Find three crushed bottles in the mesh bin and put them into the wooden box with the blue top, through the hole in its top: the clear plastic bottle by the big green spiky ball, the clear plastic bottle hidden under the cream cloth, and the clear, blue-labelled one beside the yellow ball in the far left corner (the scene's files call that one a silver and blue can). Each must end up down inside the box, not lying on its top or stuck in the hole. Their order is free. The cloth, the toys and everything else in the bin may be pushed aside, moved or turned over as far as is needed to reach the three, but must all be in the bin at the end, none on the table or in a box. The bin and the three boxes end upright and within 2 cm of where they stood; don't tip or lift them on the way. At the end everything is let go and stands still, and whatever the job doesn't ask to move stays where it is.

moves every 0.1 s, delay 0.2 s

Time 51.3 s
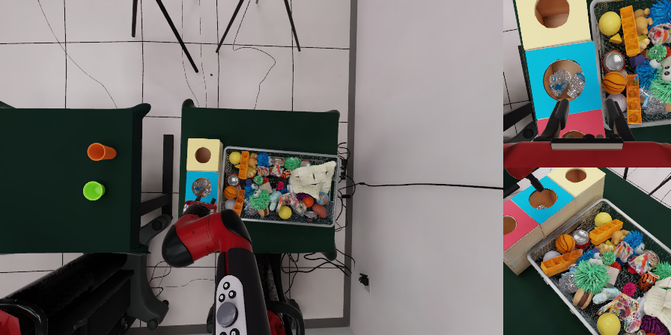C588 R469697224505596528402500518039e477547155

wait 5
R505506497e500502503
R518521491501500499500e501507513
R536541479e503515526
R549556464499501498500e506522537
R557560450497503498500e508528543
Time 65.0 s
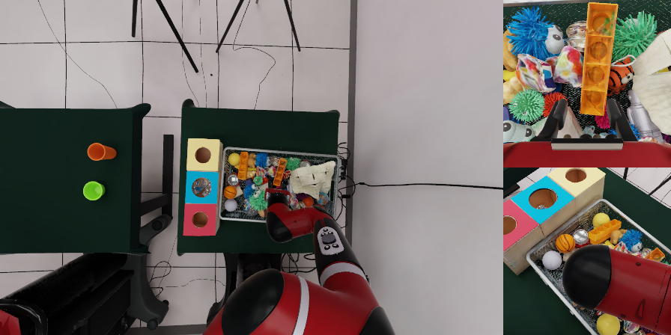C588 R537741235506587549401500512042e519581199

R501483497500498499500
R500484496498495498500
R499483497497493498500
R498482499497492498500
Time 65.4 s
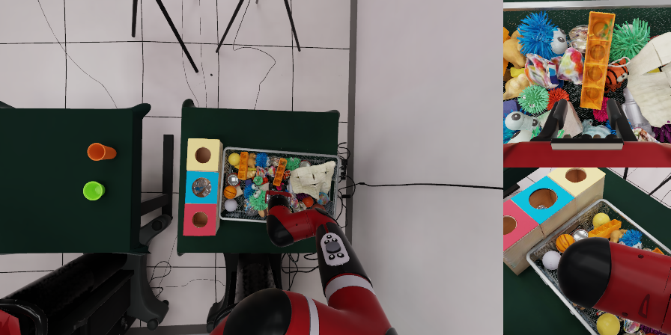C588 R537735233506588548400502509042e521574194

R500484500498494498500
R500484499498493498500
R499484497497492497500
R500483498496492497500
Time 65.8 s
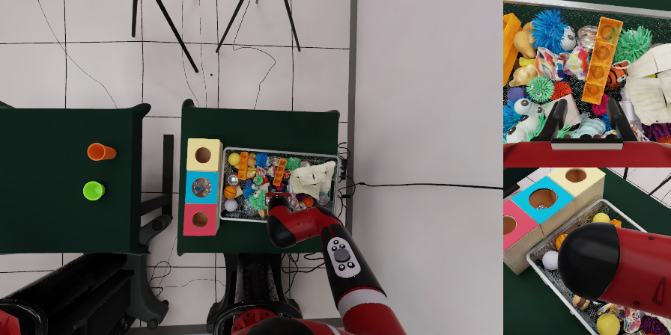C588 R536730232504590544400506498042e527567189

R500487499497494498500
R502492501
R503497500
R502499499
